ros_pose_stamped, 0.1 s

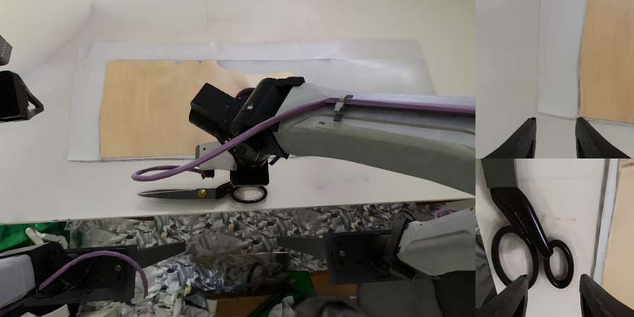R 179 -34 64, -1 6 -100, 100 -3 -1, 38. L 285 352 167, 34 4 -94, 11 -99 0, 27. Camera 54 -1 555, 29 -4 -96, -6 -100 2
right_pose: {position: {x: 0.1786, y: -0.0344, z: 0.0643}, orientation: {x: -0.716, y: -0.697, z: -0.016, w: 0.023}}
right_gripper: {position: 0.0376}
left_pose: {position: {x: 0.2849, y: 0.3519, z: 0.1668}, orientation: {x: -0.983, y: -0.056, z: -0.173, w: 0.011}}
left_gripper: {position: 0.0275}

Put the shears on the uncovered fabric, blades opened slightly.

right_pose: {position: {x: 0.1711, y: -0.0435, z: 0.0572}, orientation: {x: -0.713, y: -0.701, z: -0.003, w: 0.004}}
right_gripper: {position: 0.0360}
left_pose: {position: {x: 0.2851, y: 0.3519, z: 0.1668}, orientation: {x: -0.983, y: -0.056, z: -0.173, w: 0.011}}
left_gripper: {position: 0.0282}
